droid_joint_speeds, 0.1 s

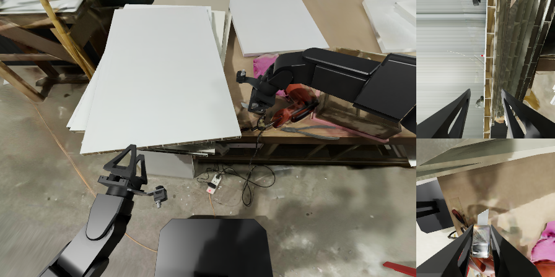R joints -63 31 82 -66 -61 36 54, 618 -128 64, 7 31 -95, 96 -27 -2, 31. L joints -30 -30 -17 119 -75 10 -20, 397 209 135, 99 -15 1, 1 1 -100, 56. Torso joints 40. Base. Camera 219 25 524, 50 0 -87, 0 -100 0

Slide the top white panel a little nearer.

[-0.19, 0.07, -0.04, -0.21, -0.33, 0.01, 0.37, 1.00, 0.18, 0.04, -0.01, -0.04, 0.07, -0.13, 0.02, 0.44, 0.000, 0.000, 0.000, 0.00]
